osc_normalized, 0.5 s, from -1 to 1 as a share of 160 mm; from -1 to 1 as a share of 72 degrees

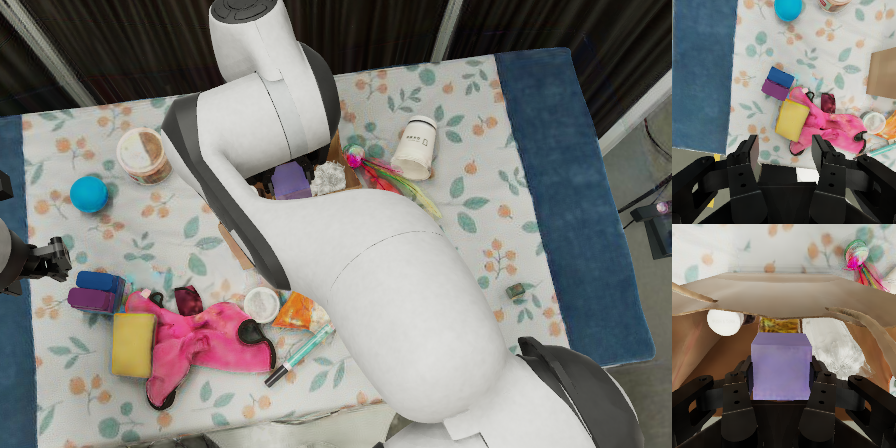R 521 5 236, -24 -6 -97, 25 -97 0, 44. L 377 318 323, 0 0 -100, 26 -97 0, 48. Camera 203 -45 1143, 26 -1 -96, -6 -100 0

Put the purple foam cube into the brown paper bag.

[-0.006, -0.003, -0.038, 0.000, 0.000, 0.000, 0.91, 0.000, 0.000, 0.000, 0.000, 0.000, 0.000, -0.13]
